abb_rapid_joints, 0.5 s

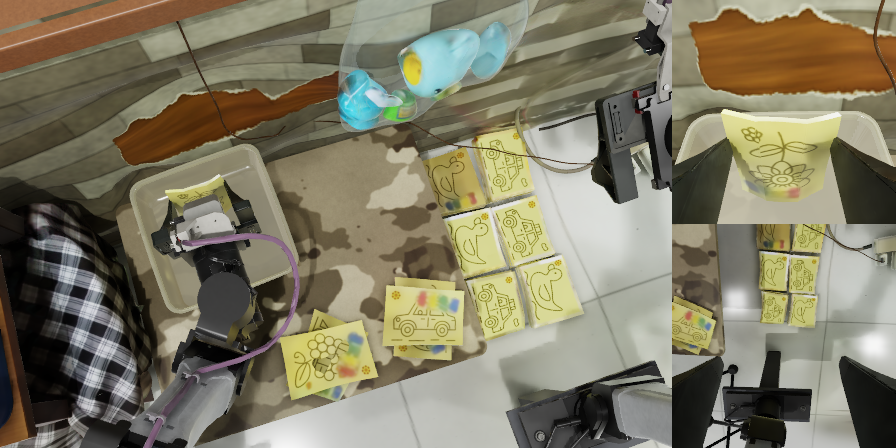R joints -10 86 111 -87 -6 -10, 280 -347 313, 47 3 -88, 2 -100 -2, 87. L joints -36 112 44 63 -38 -2, 444 118 116, 100 4 -6, 4 -100 -2, 72. Camera 180 14 948, 20 -7 -98, -31 -95 0
T_ROB_R: MoveAbsJ [-10.4,86.2,110.6,-87.0,-6.3,-9.9], vmax, fine, tool0;
T_ROB_R: g_MoveTo 87.0;
T_ROB_L: MoveAbsJ [-35.8,112.0,44.2,63.4,-38.1,-1.6], vmax, fine, tool0;
T_ROB_L: g_MoveTo 72.1;

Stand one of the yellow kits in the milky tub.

T_ROB_L: MoveAbsJ [-32.0,118.9,52.5,62.5,-34.9,-1.3], vmax, fine, tool0;
T_ROB_L: g_MoveTo 68.7;
